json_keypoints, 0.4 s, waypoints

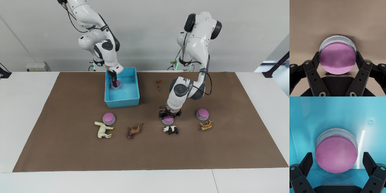R 304 -229 41, 0 1 -100, 99 11 0, 87. L 616 164 19, -5 -2 -100, -8 100 -2, 79. Camera 1052 -27 891, -58 3 -81, 2 100 2
{"right": {"points": [304.6, -229.7, 161.0, 251.2, -234.7, 41.0, 357.6, -223.0, 41.0]}, "left": {"points": [622.0, 166.9, 138.4, 612.2, 213.9, 17.8, 619.7, 115.0, 19.4]}}

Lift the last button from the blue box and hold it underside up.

{"right": {"points": [300.8, -229.2, 149.2, 247.8, -233.5, 29.0, 354.6, -223.9, 29.4]}, "left": {"points": [621.0, 166.1, 136.5, 613.6, 195.4, 16.6, 618.0, 136.4, 16.6]}}
